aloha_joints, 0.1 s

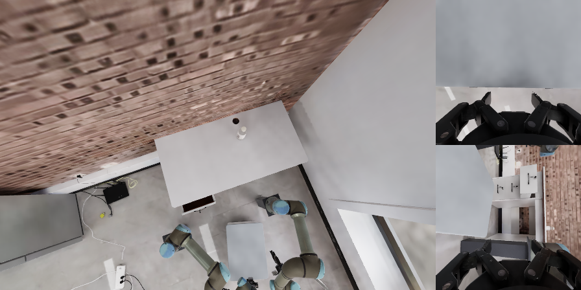R joints 247 -32 83 -65 -119 264, -373 -320 466, 97 12 -21, 21 2 98, 88. L joints -59 -13 59 -140 -95 47, -631 -36 256, -10 3 -99, -27 -96 0, 88. Camera 303 -39 2309, 22 -8 -97, -33 -94 0
[-1.027, -0.230, 1.023, -2.440, -1.660, 0.826, 1.00, 4.310, -0.558, 1.447, -1.142, -2.080, 4.607, 1.00]

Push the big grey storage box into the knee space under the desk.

[-1.012, -0.247, 1.064, -2.461, -1.661, 0.841, 1.00, 4.310, -0.558, 1.447, -1.142, -2.080, 4.607, 1.00]
